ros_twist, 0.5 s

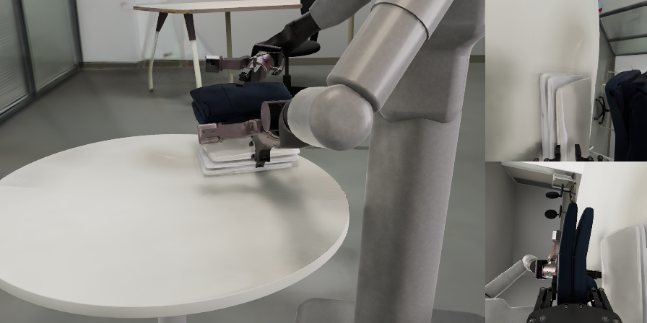R 385 -228 161, 13 98 -15, 8 -16 -98, 41. L 328 -101 60, 36 -74 -57, 24 -52 82, 23. Camera 136 1137 545, 16 -91 -38, -98 -18 0

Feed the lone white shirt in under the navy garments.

right_twist: {linear: {x: 0.000, y: 0.000, z: 0.000}, angular: {x: 0.00, y: 0.00, z: 0.00}}
right_gripper: {position: 0.000}
left_twist: {linear: {x: -0.033, y: 0.069, z: 0.051}, angular: {x: -0.01, y: 0.00, z: 0.00}}
left_gripper: {position: 0.039}
